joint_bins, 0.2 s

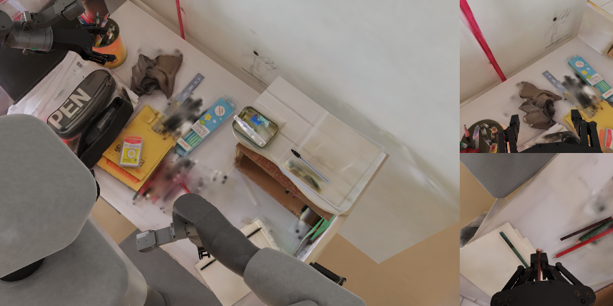R joints 72 24 -119 -111 -14 37 57, 229 -54 53, 3 1 -100, 53 85 2, 5. L joints 30 33 -45 -112 -13 38 -60, 362 431 238, 74 -32 -59, -40 -92 -1, 72. Camera 123 -260 1218, 25 27 -93, 73 -68 0

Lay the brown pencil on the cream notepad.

137 141 113 114 113 110 123 0 128 128 128 128 128 128 128 255
